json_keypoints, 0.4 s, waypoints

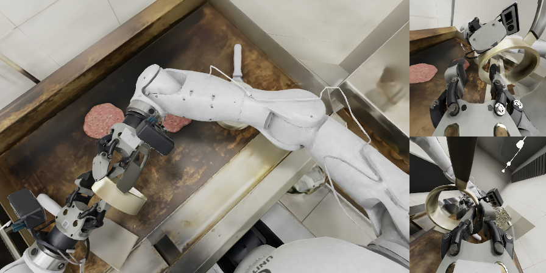R 436 110 294, -41 87 26, 78 19 60, 4. L 442 122 241, 25 -97 -1, -90 -23 38, 49. Camera 277 -14 752, 19 -17 -97, -67 -74 0
{"right": {"points": [485.9, 4.9, 262.9, 427.0, 107.4, 287.1, 445.9, 111.9, 301.7]}, "left": {"points": [412.5, 238.2, 242.3, 410.9, 113.8, 254.1, 472.9, 129.9, 227.8]}}

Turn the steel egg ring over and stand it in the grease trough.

{"right": {"points": [485.8, 4.8, 263.1, 428.7, 107.7, 288.4, 444.2, 111.5, 300.5]}, "left": {"points": [399.1, 289.7, 242.7, 397.1, 165.3, 254.9, 459.9, 181.4, 228.4]}}
